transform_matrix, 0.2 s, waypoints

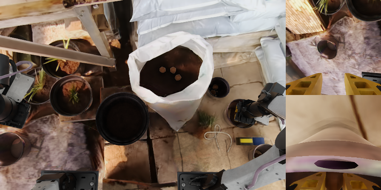R 267 -444 54, -2 1 -100, -96 27 2, 16. L 230 334 390, 7 40 -92, -25 -88 -40, 25. Camera 166 -21 881, 22 1 -97, 1 -100 -1
right matrix: -0.272 -0.962 -0.019 0.267 -0.962 0.272 0.014 -0.444 -0.008 0.022 -1.000 0.054; gripper: 0.016
left matrix: 0.967 -0.245 0.066 0.230 -0.251 -0.884 0.395 0.334 -0.038 -0.399 -0.916 0.390; gripper: 0.025

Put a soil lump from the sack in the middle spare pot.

right matrix: -0.273 -0.962 -0.010 0.270 -0.962 0.273 0.009 -0.446 -0.006 0.012 -1.000 0.061; gripper: 0.030
left matrix: 0.967 -0.245 0.066 0.230 -0.251 -0.883 0.396 0.334 -0.039 -0.400 -0.916 0.390; gripper: 0.026
